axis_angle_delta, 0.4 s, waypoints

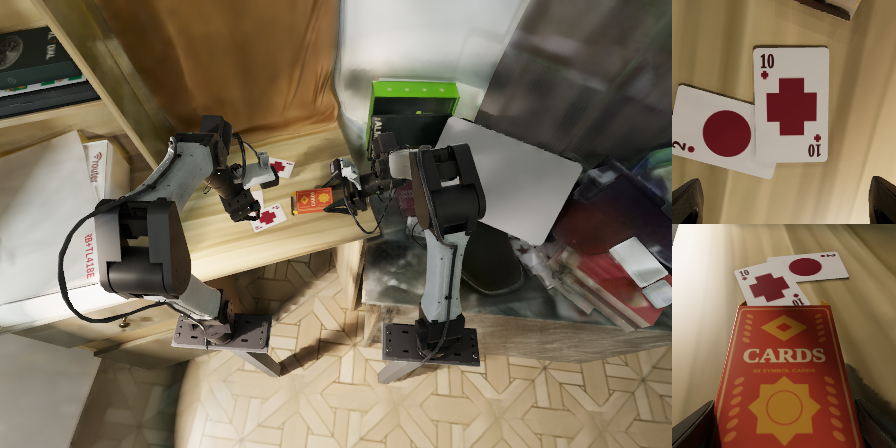R 331 18 47, -16 90 -41, 99 16 -4, 62. L 280 201 89, 13 -22 -97, -87 -50 0, 77. Camera -153 -23 848, 46 2 -89, 6 -100 1

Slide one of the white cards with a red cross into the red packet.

right position: 0.0 0.0 0.0; gripper: 4.0
left position: -0.3 0.2 -1.2; rotation: -0.28 0.96 0.01 0.5; gripper: 7.8
